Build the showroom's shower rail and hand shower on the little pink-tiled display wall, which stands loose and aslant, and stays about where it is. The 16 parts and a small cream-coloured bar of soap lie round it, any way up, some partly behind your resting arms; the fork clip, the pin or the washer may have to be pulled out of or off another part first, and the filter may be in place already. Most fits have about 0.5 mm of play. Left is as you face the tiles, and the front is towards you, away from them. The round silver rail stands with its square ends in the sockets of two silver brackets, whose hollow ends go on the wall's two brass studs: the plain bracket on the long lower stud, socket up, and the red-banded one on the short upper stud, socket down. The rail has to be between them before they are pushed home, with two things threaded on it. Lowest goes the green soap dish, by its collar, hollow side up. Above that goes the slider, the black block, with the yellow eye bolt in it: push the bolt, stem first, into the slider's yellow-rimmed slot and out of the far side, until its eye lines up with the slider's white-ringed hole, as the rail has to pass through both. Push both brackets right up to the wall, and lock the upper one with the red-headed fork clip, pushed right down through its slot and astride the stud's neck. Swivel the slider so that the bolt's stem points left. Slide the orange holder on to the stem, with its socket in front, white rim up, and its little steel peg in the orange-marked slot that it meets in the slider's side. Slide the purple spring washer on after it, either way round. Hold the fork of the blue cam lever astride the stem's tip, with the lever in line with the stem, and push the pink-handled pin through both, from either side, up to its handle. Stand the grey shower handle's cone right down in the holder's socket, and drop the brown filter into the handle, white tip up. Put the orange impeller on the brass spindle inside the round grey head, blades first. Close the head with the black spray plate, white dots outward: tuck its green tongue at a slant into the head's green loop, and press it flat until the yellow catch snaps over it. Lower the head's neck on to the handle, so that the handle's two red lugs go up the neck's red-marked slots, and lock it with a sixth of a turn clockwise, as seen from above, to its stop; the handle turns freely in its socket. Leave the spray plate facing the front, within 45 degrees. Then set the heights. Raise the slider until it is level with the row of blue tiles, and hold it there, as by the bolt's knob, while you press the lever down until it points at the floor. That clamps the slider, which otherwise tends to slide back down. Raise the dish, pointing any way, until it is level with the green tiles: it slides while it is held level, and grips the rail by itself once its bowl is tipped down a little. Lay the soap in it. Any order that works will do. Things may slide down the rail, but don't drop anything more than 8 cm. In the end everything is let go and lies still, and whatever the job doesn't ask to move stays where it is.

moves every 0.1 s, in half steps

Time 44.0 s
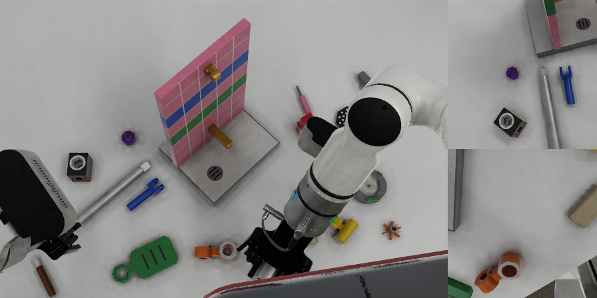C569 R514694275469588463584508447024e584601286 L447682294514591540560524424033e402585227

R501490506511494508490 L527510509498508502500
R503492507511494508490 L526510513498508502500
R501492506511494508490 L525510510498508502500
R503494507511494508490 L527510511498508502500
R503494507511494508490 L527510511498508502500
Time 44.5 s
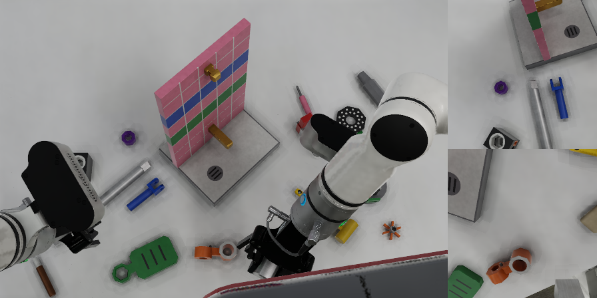C569 R514693277464589471586519453024e590600285 L454684297516592537554523419033e404588233

R505494507511492508490 L529508511498508502500
R503494509513492508490 L527508509498508502500
R503494509511494506490 L527508509498508502500
R503494507511494506490 L525510510498508502500
R503496509513494506490 L527510511498508502500
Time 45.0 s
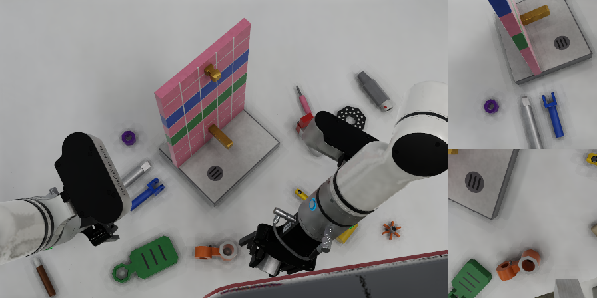C569 R514691279461589478588529462024e595600284 L460687299517593534548522415033e408590240

R503496507511494506490 L527510511498508502500
R503496509511494506490 L529508509498508502500
R503496509511494506490 L527508509500508502500
R505498507513492506490 L527510509500508502500
R503498509513492506490 L525510510498508502500
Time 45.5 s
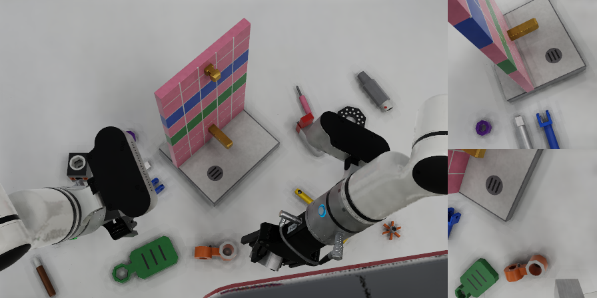C569 R514691281457589485588538472024e599600282 L467689301518593532542522412033e412593246

R503498509511494506490 L527508511498508502500
R503498509511494506490 L529508511498508502500e523514520
R505498509512494504490 L527510509498508502500
R505498509513494504490 L527508511498506500500
R503500509513494504490 L527508511498508502500
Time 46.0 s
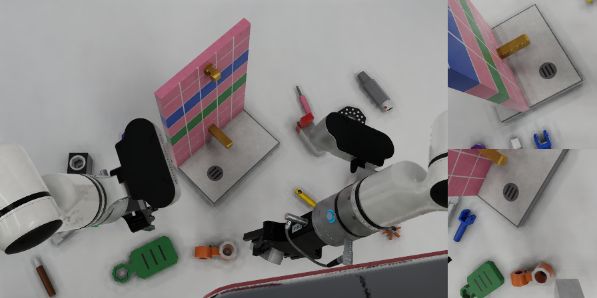C569 R515690284454588493588544482024e603600280 L473691304518594529536521409033e417595251

R505502509512494504490 L529510509498508502500
R502500511513494506490 L529510509498508502500
R503498509513494506490 L527508509498508500500
R505500507512494504490 L527508511498508500500
R504500511512492502490 L527508511498508502500
